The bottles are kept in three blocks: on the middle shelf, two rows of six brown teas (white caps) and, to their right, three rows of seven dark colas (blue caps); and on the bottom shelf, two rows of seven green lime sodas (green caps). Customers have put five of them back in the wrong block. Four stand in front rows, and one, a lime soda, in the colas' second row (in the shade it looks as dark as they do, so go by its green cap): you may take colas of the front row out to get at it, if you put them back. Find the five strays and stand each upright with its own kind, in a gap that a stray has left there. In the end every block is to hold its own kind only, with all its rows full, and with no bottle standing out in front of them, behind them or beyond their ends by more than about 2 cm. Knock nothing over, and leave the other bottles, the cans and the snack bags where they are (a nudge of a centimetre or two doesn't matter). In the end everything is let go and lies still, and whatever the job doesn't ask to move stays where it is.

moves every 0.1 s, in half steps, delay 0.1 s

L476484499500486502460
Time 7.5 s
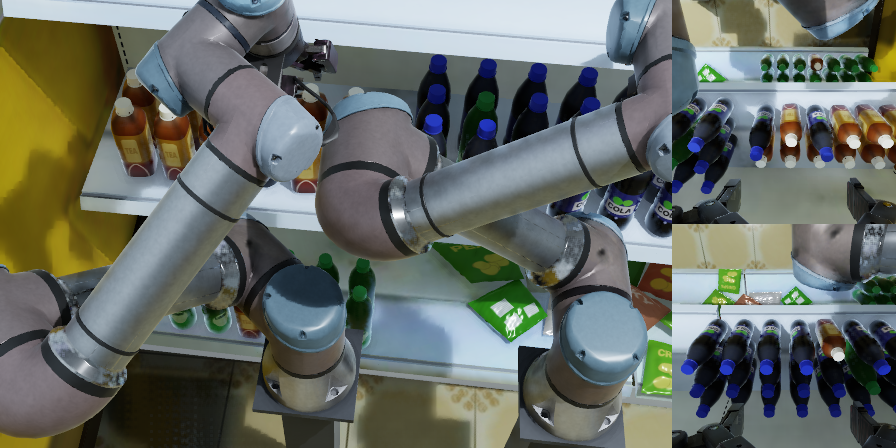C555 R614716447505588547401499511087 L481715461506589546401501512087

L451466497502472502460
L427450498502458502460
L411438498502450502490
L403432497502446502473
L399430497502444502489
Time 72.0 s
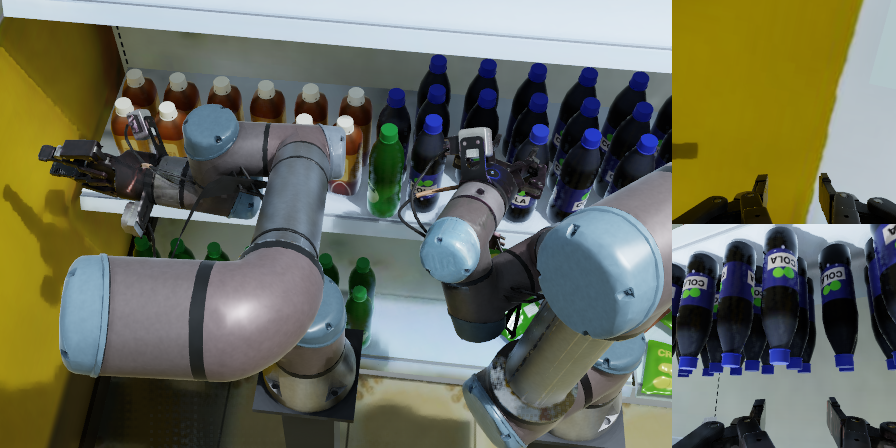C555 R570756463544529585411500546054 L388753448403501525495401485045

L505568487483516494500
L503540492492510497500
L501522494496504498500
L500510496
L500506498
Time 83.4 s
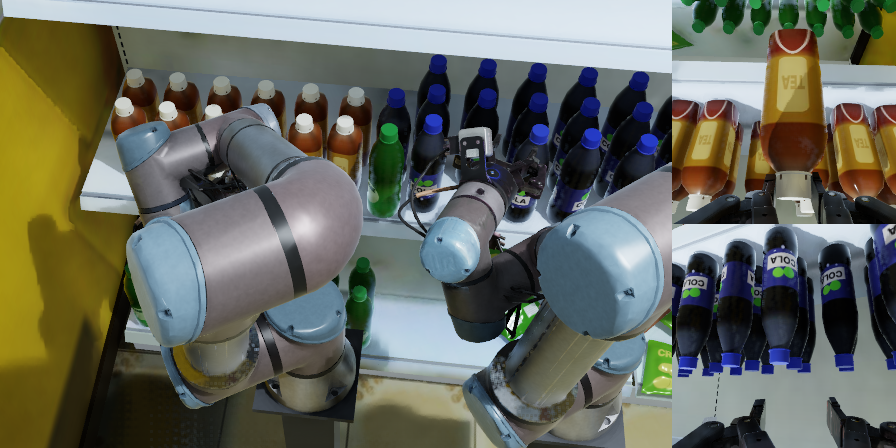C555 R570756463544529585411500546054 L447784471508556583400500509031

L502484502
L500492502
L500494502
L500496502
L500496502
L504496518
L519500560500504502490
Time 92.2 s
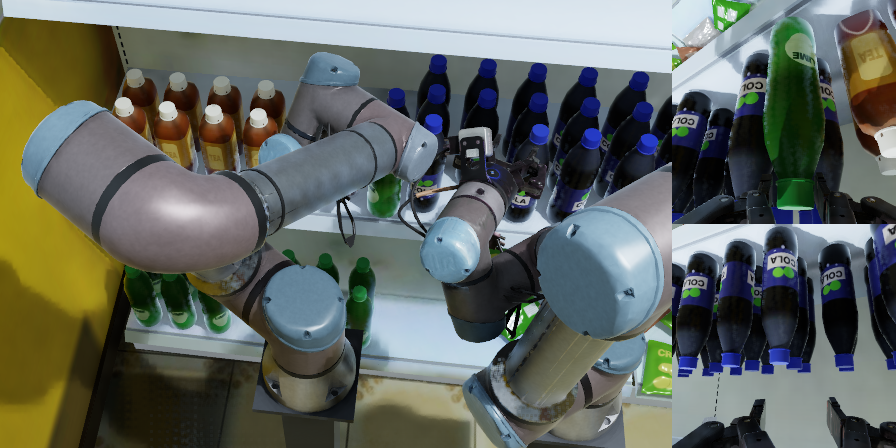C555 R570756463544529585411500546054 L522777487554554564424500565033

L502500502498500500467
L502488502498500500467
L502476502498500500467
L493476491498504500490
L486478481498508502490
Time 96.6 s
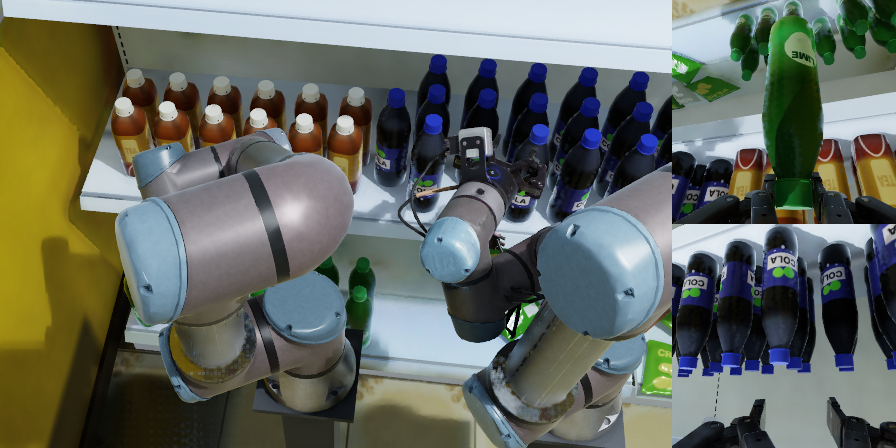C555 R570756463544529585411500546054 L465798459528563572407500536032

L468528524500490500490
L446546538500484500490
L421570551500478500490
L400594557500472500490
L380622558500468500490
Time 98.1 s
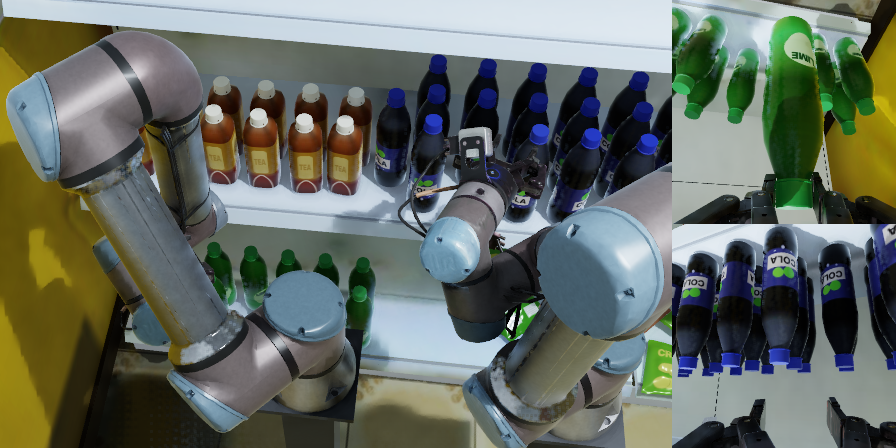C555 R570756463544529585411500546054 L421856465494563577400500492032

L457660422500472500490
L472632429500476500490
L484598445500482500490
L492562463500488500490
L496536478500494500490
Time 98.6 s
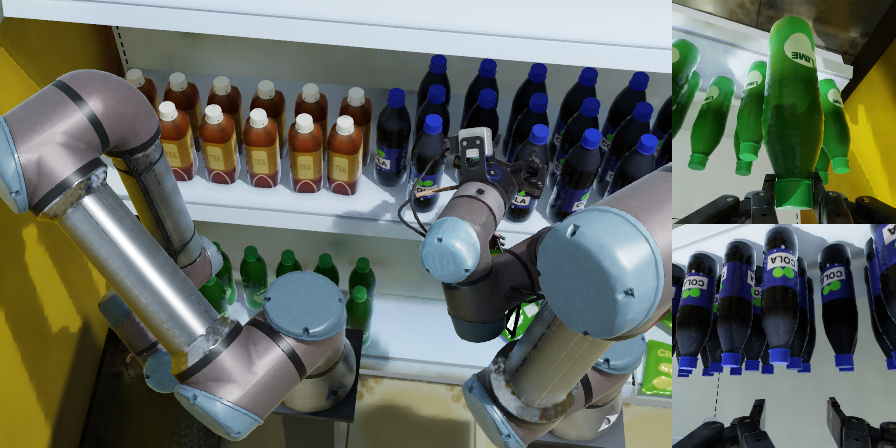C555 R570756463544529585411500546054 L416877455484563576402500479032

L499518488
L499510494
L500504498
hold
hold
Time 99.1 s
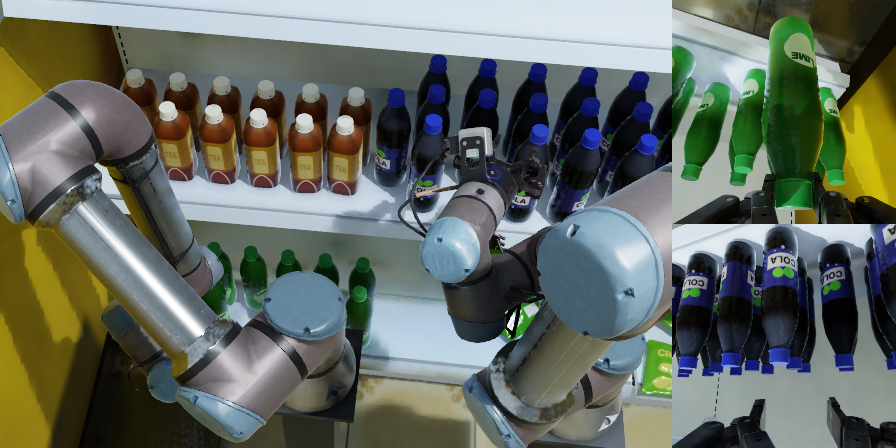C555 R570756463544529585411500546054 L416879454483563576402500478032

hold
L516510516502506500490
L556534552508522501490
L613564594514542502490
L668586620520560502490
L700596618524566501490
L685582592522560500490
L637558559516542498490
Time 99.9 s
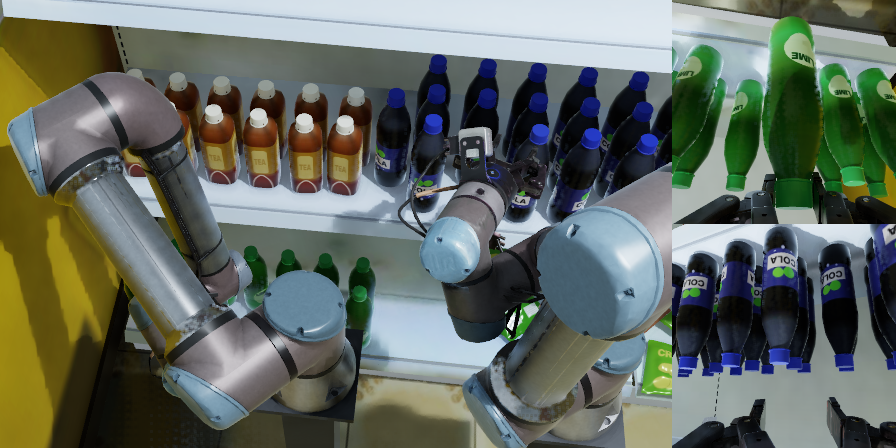C555 R570756463544529585411500546054 L436890469503556583400500503032

L586534533510526499490
L546518515504514500490
L523508507502508500490
L510504503
L506502501
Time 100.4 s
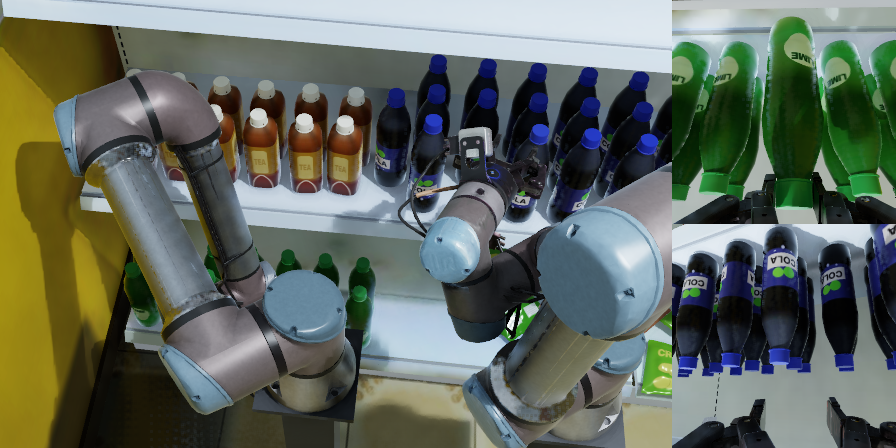C555 R570756463544529585411500546054 L446894472512553584401500514032

hold
hold
L503502512
L505502524
L504502536498502500490
L505502544
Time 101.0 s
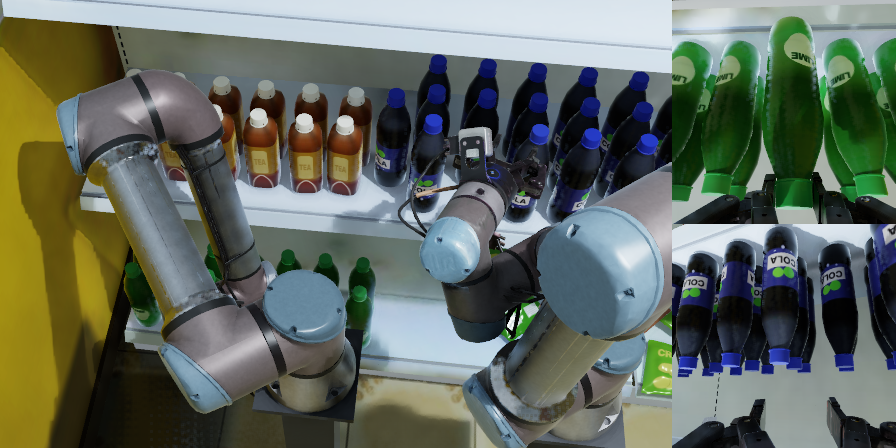C555 R570756463544529585411500546054 L447894474513553584401500515032

L502500536
L502500540498502500490
L502500540
L503500544496504500490
L503500548
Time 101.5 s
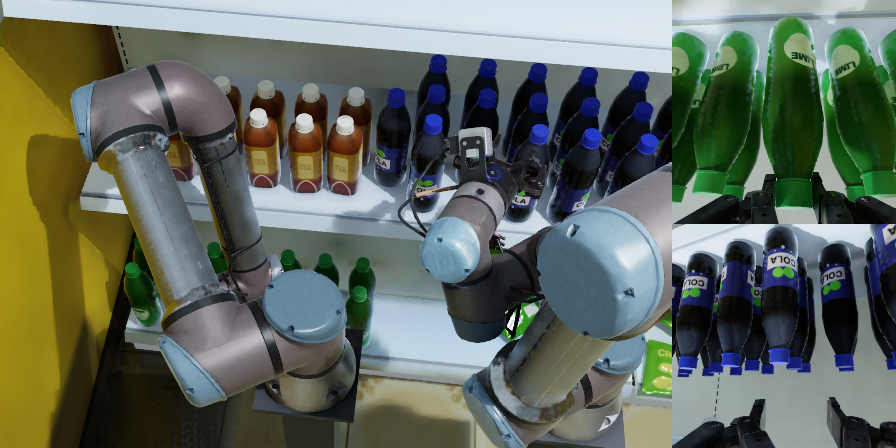C555 R570756463544529585411500546054 L448895480514554583401500517032

L502500538
L501506528
L500512518
L499514510
L501514506
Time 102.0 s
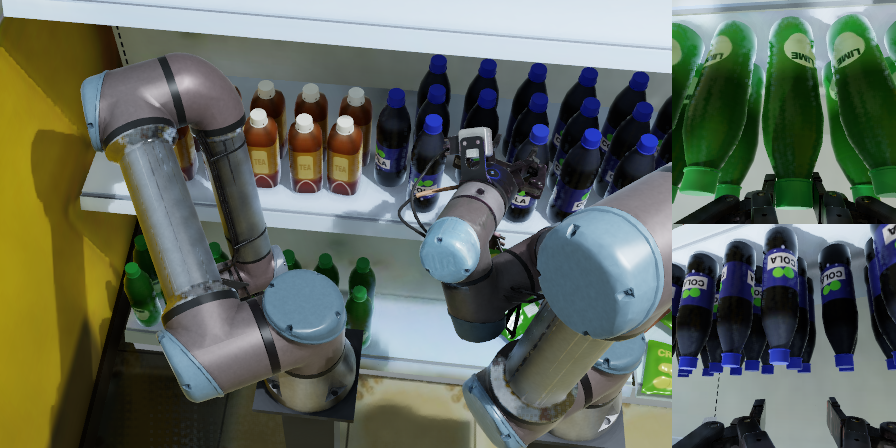C555 R570756463544529585411500546054 L448896484515555582402500518032

L500514502500500500522
L500510500500500500522
L500506500500500500522
L500502498500500500522
L494480466500500500517
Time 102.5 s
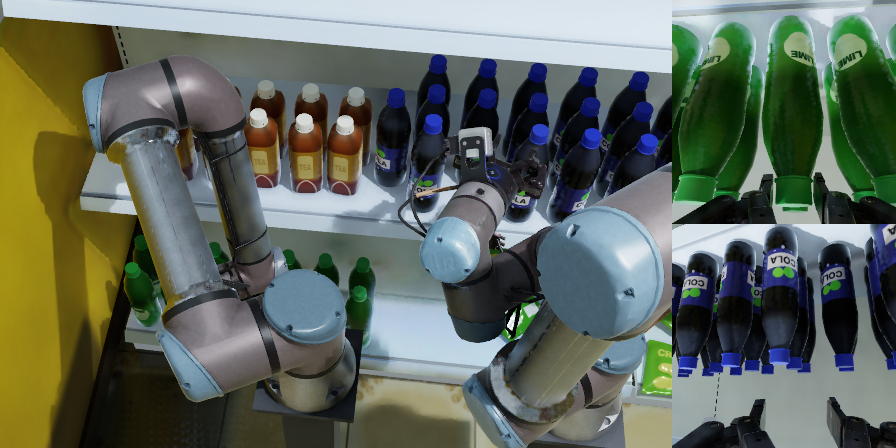C555 R570756463544529585411500546054 L448897484515555582402500518053

L488456433
L487448421
L487446421
L491460441
L494474462
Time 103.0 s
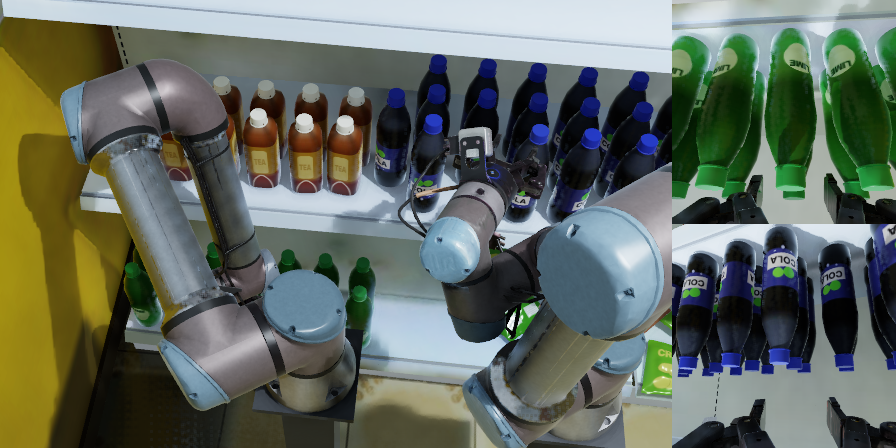C555 R570756463544529585411500546054 L446891475515555582402500518054

L498484478
L499492488
L499496494
L500498496
L500498498
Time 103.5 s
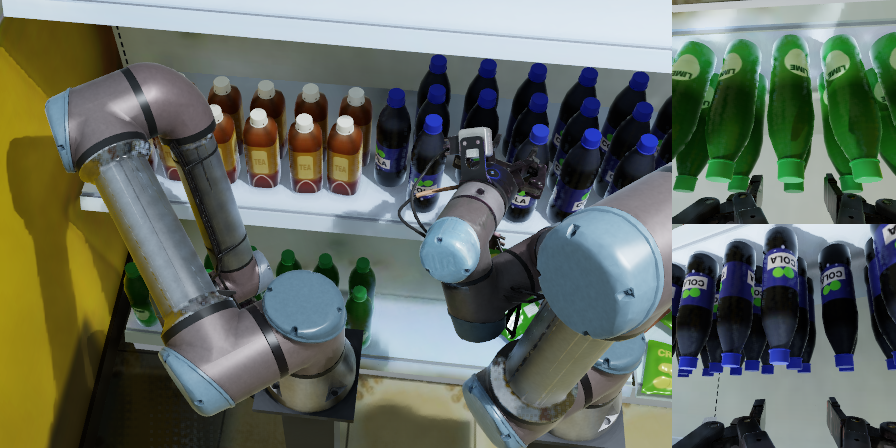C555 R570756463544529585411500546054 L446890473515555582402500518054

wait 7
R493500507
R473504527496500502500
R442510557492500505500
R405518589489500507500
R370526615485502510500
R342534632483502510500
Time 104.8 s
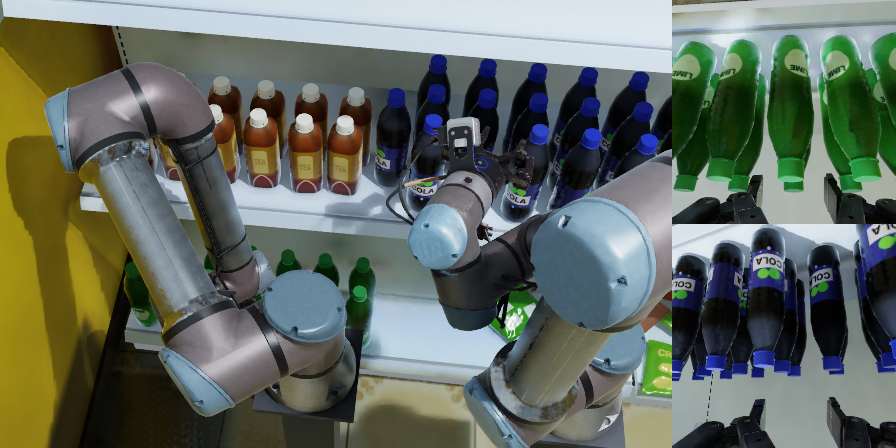C555 R562758471543533584411499546054 L446890472515555582402500518054

R320540637481504510500
R310544634481504510500
R310544622481506508500
R322544604483506508500
R348538581487506506500
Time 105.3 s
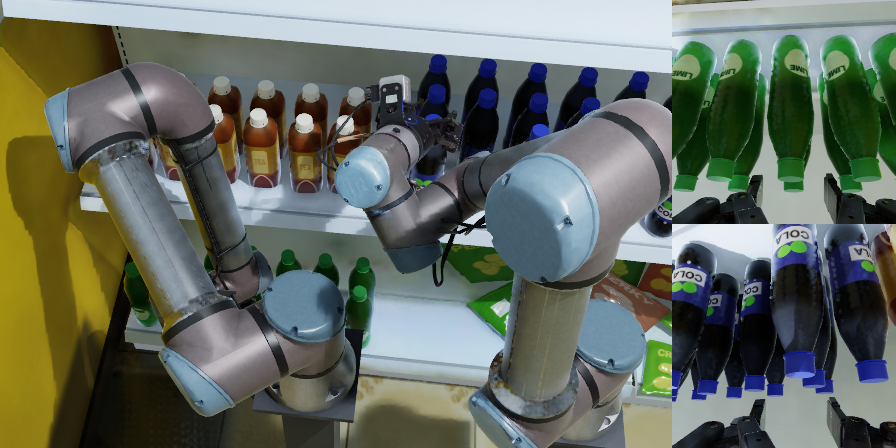C555 R535764491543543579412499548054 L446890472515555582402500518054

R386530557490504503500
R423520535494504503500
R456512519
R477506511
R489504505
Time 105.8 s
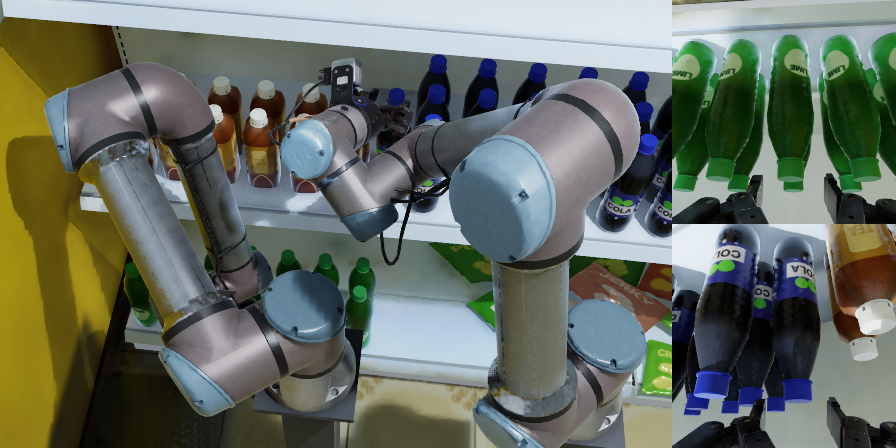C555 R521767497544547577413500550054 L446890472515555582402500518054

R494502503
hold
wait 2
R505508508
R510516515
R515522523
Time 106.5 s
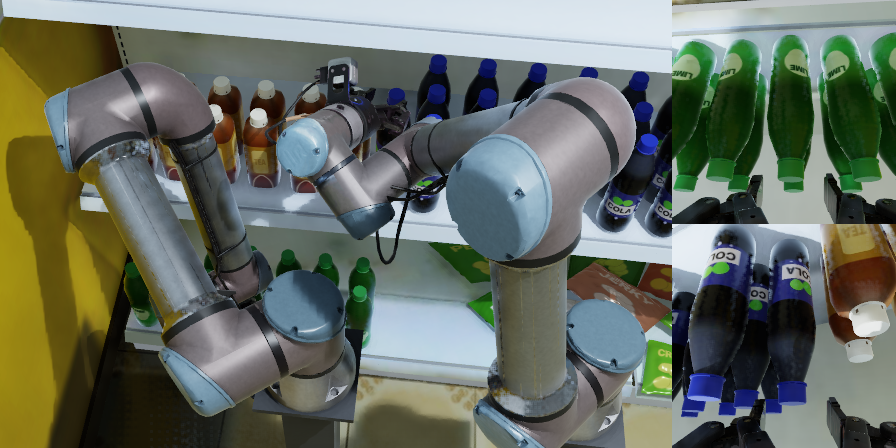C555 R521768498544547576413500550054 L446890472515555582402500518054

R517524524
R519528526
R519530528
R521532528
R519530526
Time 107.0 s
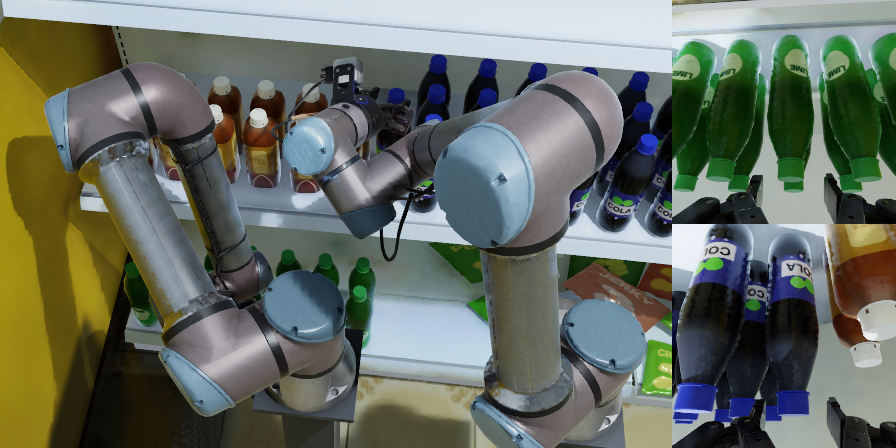C555 R523772502544547577413500550054 L446890472515555582402500518054

R517522522
R514514521
R512508515498500498460
R507506511498500498460
R505502508500500500460
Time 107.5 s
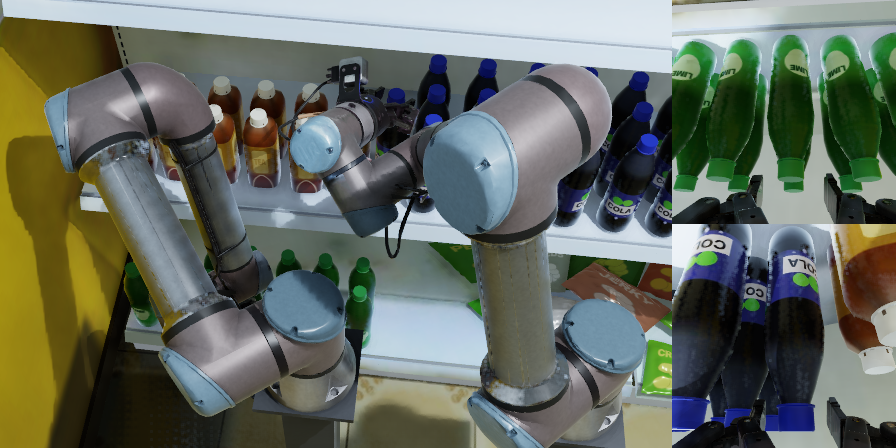C555 R525774505544547576413500550054 L446890472515555582402500518054

R503502506
R502500504500500500460
R502500504500500500468
R502488502500500500468
R502476502500500500468
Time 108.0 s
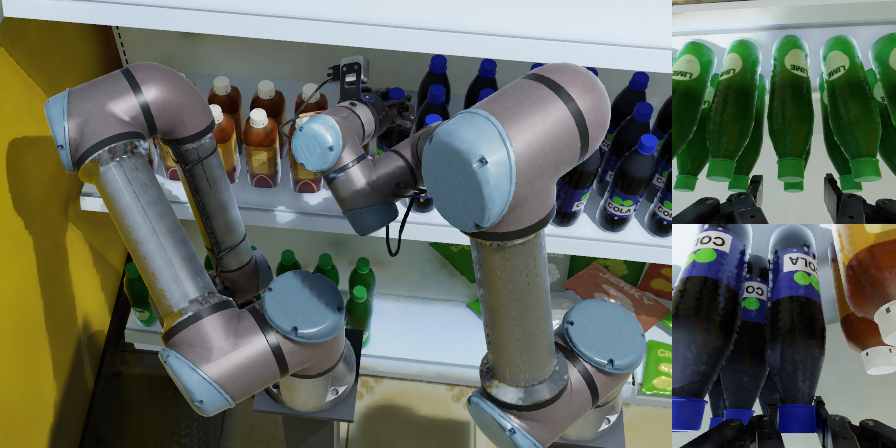C555 R525774506544547576413500550032 L446890472515555582402500518054

R499476490500496500490
R494478479500492500490
R488484469500488500490
R485490459500486500490
R485492455500484500490
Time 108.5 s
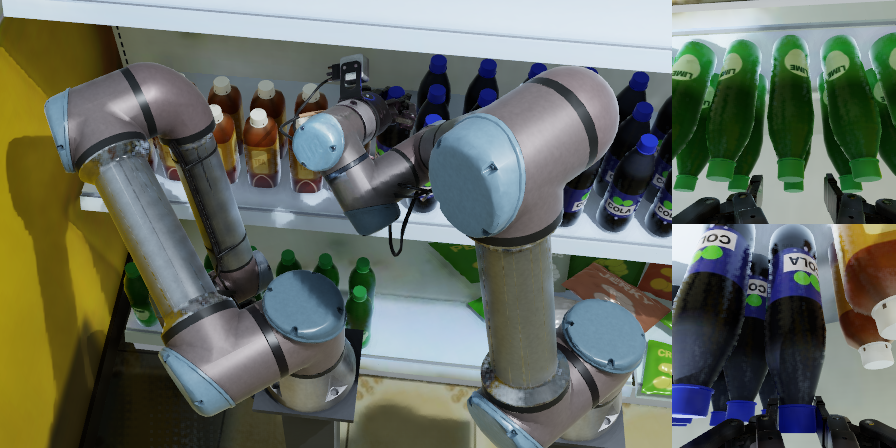C555 R525772503542548577412501547032 L446890472515555582402500518054

R485494453500484500490
R485496457500486502490
R485496455502486502490
R485496455502486502490
R485496455502484500490
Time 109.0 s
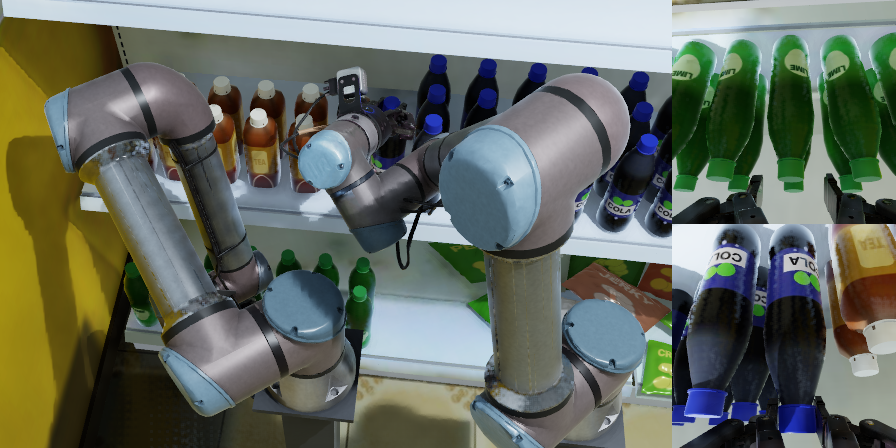C555 R522772497535548580408500540032 L446890472515555582402500518054

R483496454500484500490
R483496454500484500490
R483496454500484500490
R485496455500486500490
R503472433494482503490
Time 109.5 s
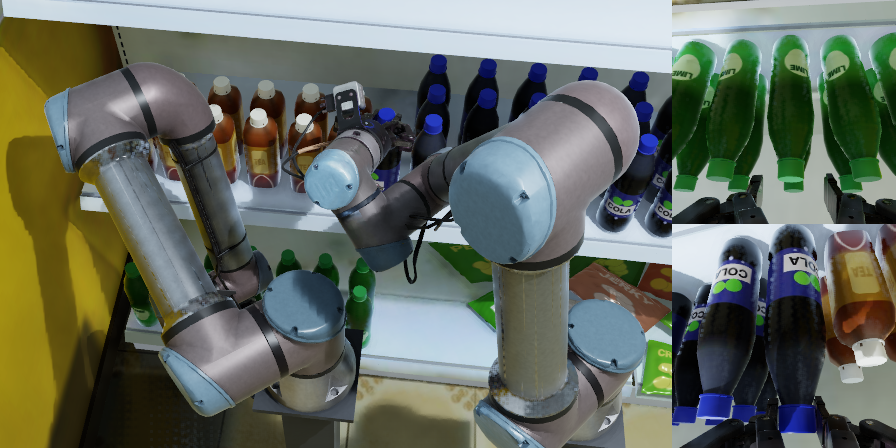C555 R520772490529548583405501533032 L446890472515555582402500518054

R520450409490478503490
R538428387485474506490
R548416372481472506490
R541434397484478504490
R530454428488484503490
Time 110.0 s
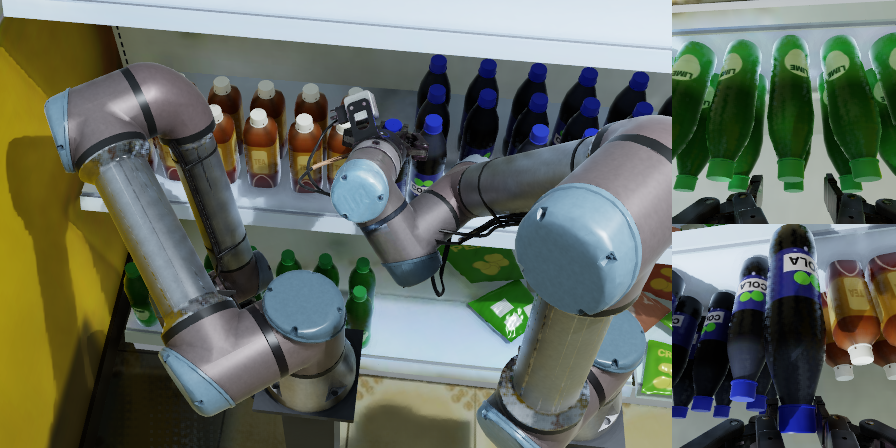C555 R523763475518554582402500521032 L446890472515555582402500518054

R519476458494490501490
R510488479496494500490
R505494489
R504496496
hold
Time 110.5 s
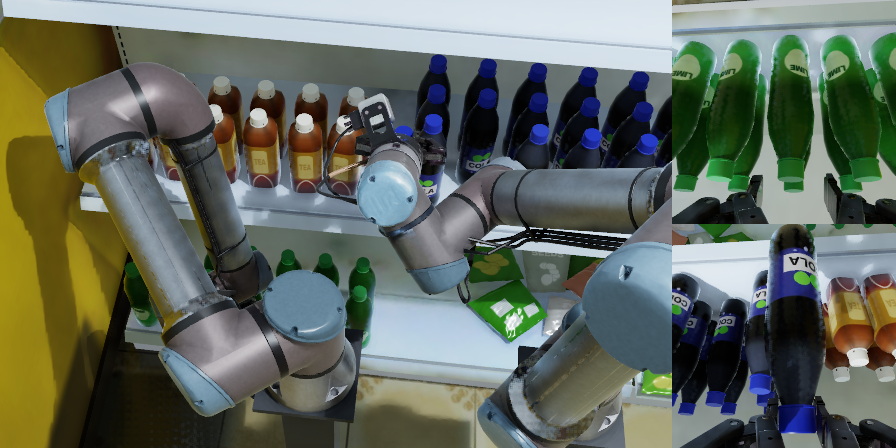C555 R525760470514556581401500517032 L446890472515555582402500518054

hold
hold
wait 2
R521504506500504500490
R570518516500510500490
R631534524500518502490
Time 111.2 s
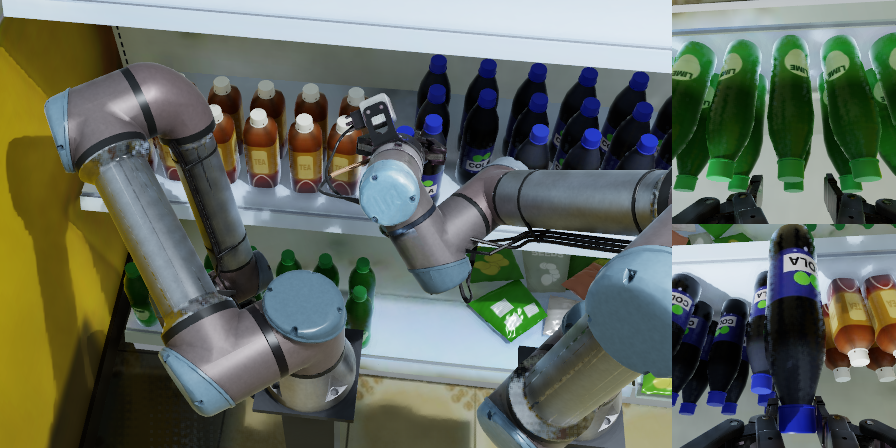C555 R527760470515557581402501517032 L446890472515555582402500518054

R682548522500524502490
R701554514500528502490
R676546505500524500490
R625532498500518500490
R574520496500510500490
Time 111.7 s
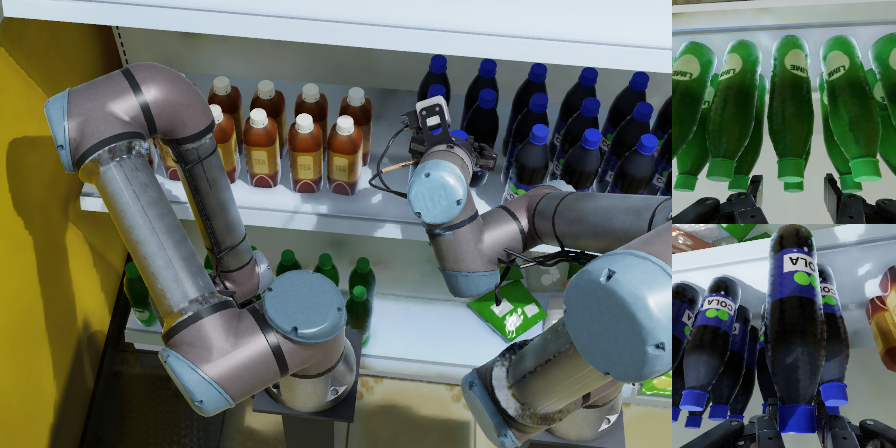C555 R553767473524557579404500529032 L446890472515555582402500518054

R538510498
R518504498
R508502499
hold
hold
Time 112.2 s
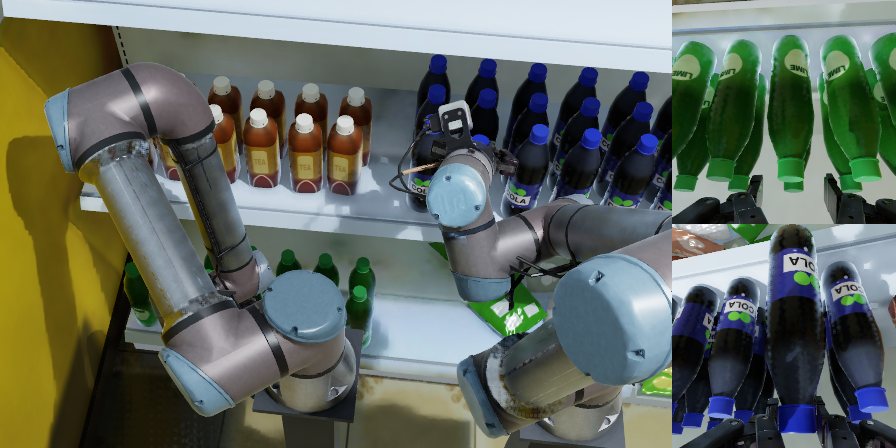C555 R558768473526557578405500531032 L446890472515555582402500518054

hold
R503502512502502500490
R507504523506502497490
R512508535508502497490
R515508541508504497490
R515510545510504497490
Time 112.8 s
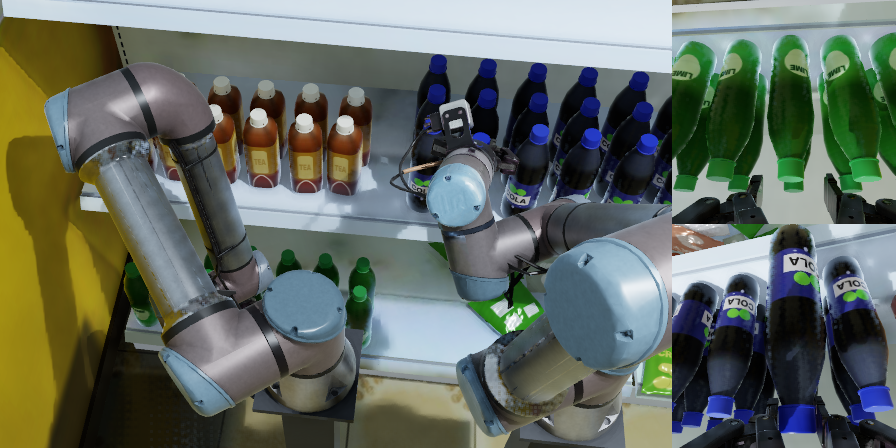C555 R559769475527555579405500532032 L446890472515555582402500518054

R512510537508504497490
R512508539508504497490
R514508539508504497490
R515508543508504497490
R515510545510504497490
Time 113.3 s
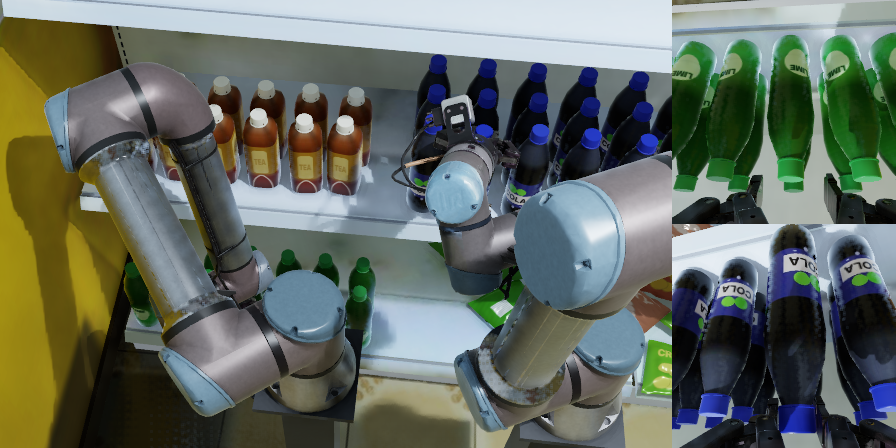C555 R561770481529551581406500534032 L446890472515555582402500518054

R517510546510504497490
R512508537508502497490
R509512527506502497490
R506516515
R503518510
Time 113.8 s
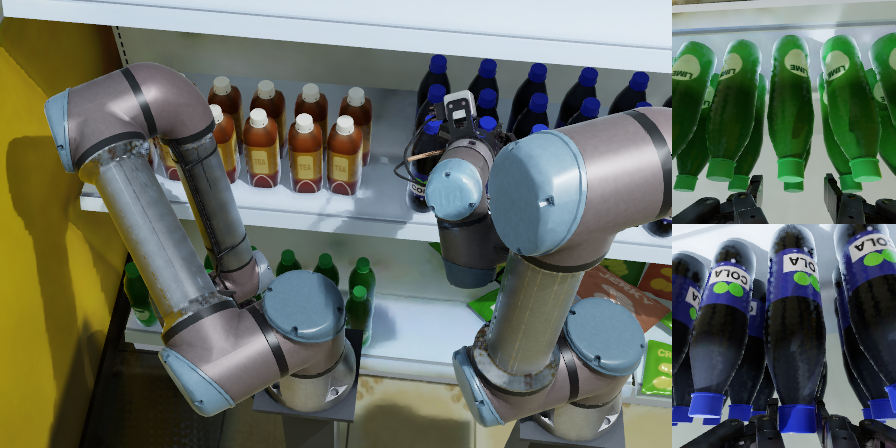C555 R563772486531548582406500535032 L446890472515555582402500518054

R501516506
R500514502500500500522
R500510500500500500522
R500506500500500500522
R500504498500500500522
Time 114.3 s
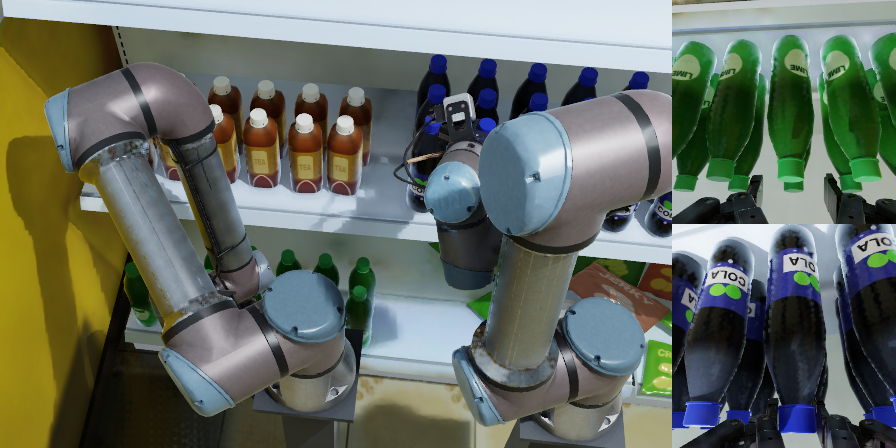C555 R563774487531547583406500535033 L446890472515555582402500518054

R488482467500500500521
R477460436
R471448421
R468444413
R470444415
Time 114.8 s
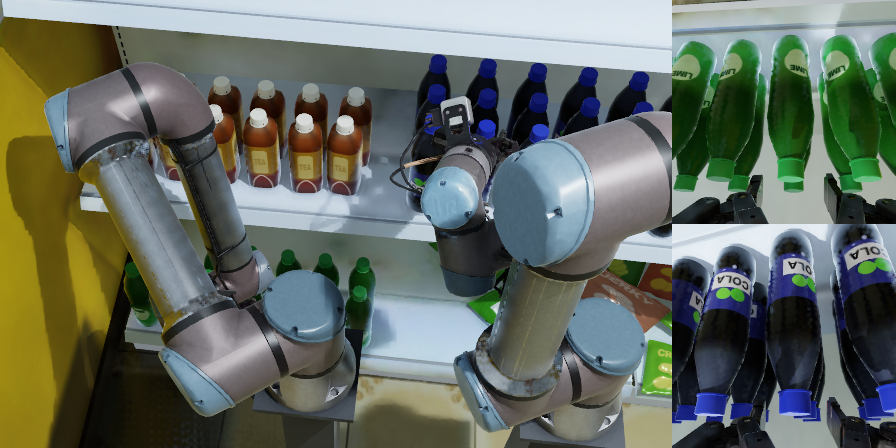C555 R560769480531547583406500535054 L446890472515555582402500518054

R471448419
R479462438
R485474459
R491484477
R495492489
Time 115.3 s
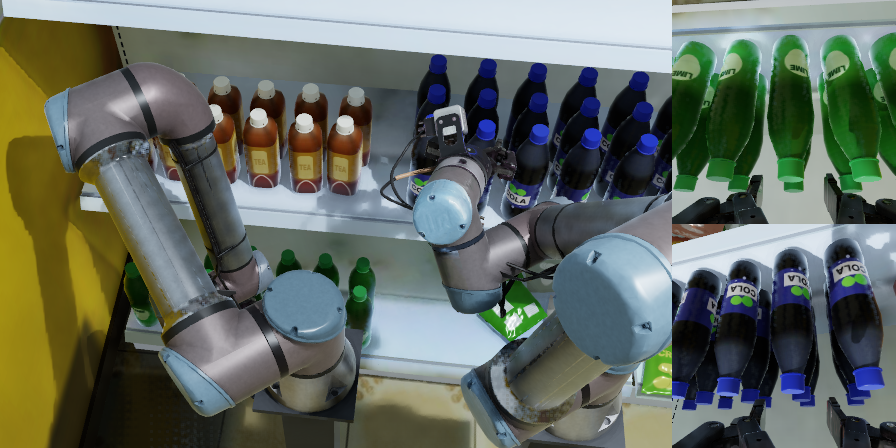C555 R557763471531547583406500535054 L446890472515555582402500518054

R497496494
hold
hold
hold
hold
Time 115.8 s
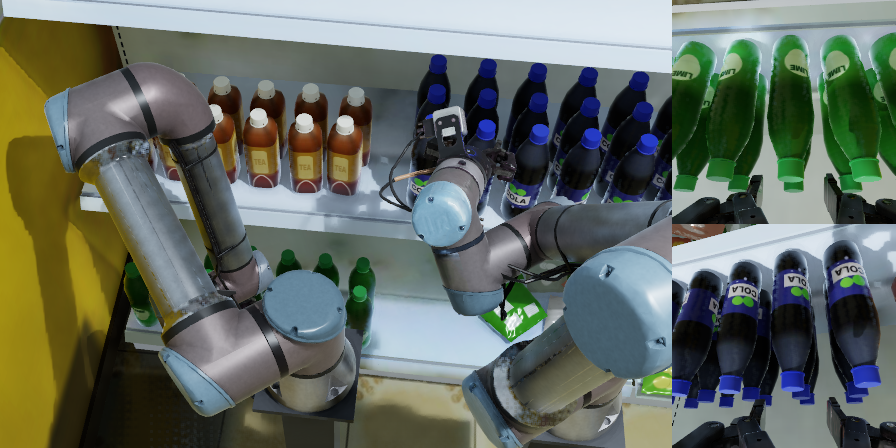C555 R557762470531547583406500535054 L446890472515555582402500518054

hold
hold
hold
hold
hold
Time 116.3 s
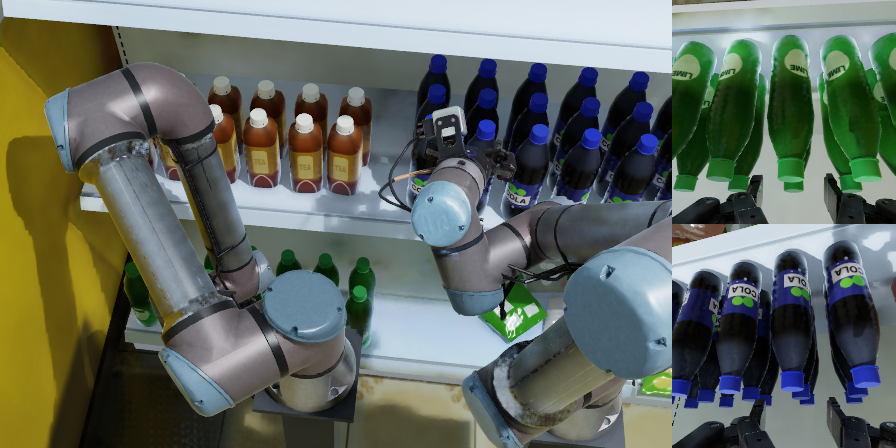C555 R557762470531547583406500535054 L446890472515555582402500518054

hold
hold
hold
hold
hold
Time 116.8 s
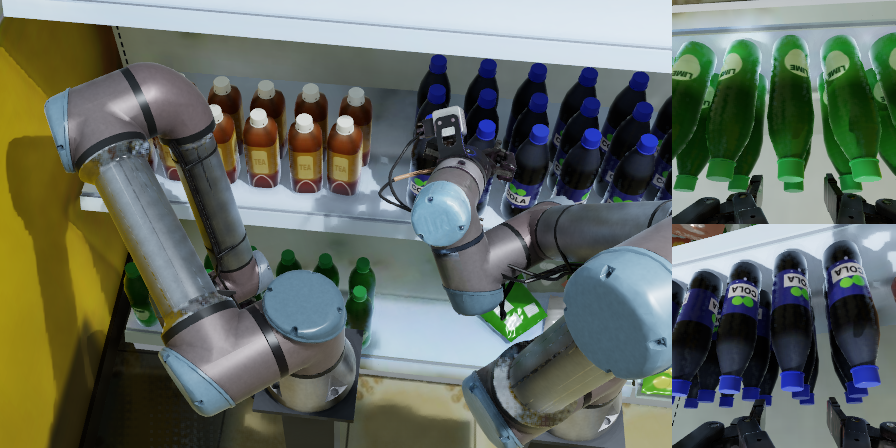C555 R557762470531547583406500535054 L446890472515555582402500518054

done
